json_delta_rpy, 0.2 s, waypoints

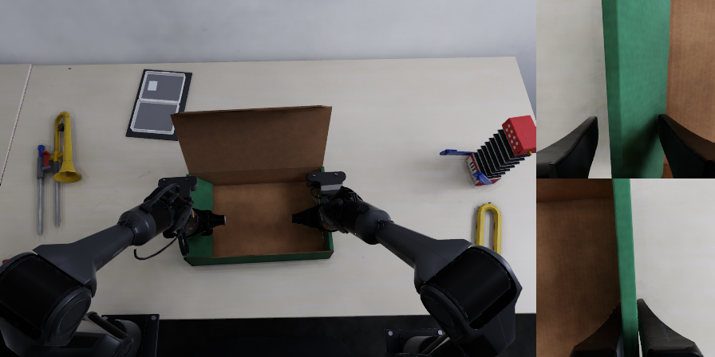R 280 -112 43, 21 1 -98, 10 -99 1, 8. L 244 190 50, 13 1 -99, 11 -99 1, 55. Camera 9 -2 911, 39 3 -92, 5 -100 -1

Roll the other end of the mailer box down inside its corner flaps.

{"right": {"position": {"x": 0.1, "y": 0.1, "z": 0.0}, "rotation": {"roll": 0.0, "pitch": 0.0, "yaw": -0.1}, "grip": 0.00}, "left": {"position": {"x": 3.0, "y": 1.1, "z": -1.0}, "rotation": {"roll": 0.1, "pitch": -0.5, "yaw": 0.3}, "grip": 0.56}}
